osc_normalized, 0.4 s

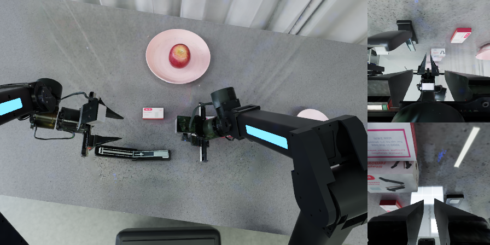R 341 -39 39, 1 62 -78, -100 1 -1, 14. L 341 150 116, 1 -87 -49, 100 2 0, 56. Camera 150 7 715, 33 -6 -94, 0 -100 6

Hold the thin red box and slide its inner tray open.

[0.228, -0.064, 0.029, -0.240, -0.011, 0.006, 0.68, 0.220, -0.129, -0.165, 0.000, 0.001, 0.001, -0.33]
